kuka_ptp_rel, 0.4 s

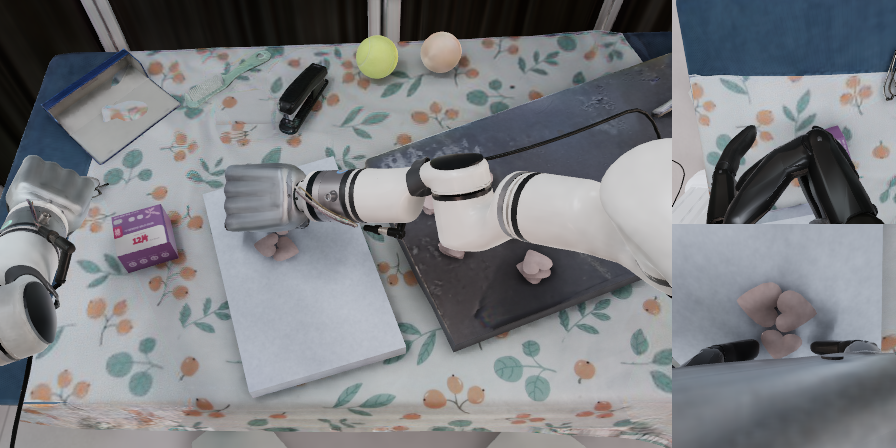R joints 85 -115 23 -36 -146 23 20, 433 168 39, 15 1 -99, -1 100 1, 45, tips -14 92 126, -24 130 141, -27 82 85, -45 82 84, -55 84 61. L joints -74 -69 29 -117 3 74 50, 371 417 105, -13 11 -99, 99 -2 -13, 54, tips 32 86 125, 48 131 135, 39 81 78, 58 80 75, 65 81 52. Camera 21 16 740, 50 8 -86, 4 -100 -7

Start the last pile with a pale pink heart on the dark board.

R: PTP_REL {A1 0.16, A2 -0.83, A3 -0.35, A4 1.44, A5 -0.14, A6 0.64, A7 0.06}
R: GRIP(19.0)
R: SET_thumb({thumb_x 0.9, thumb_y 2.5, thumb_z -3.5})
R: SET_index({index_x -0.1, index_y -5.0, index_z -1.0})
L: GRIP(55.5)
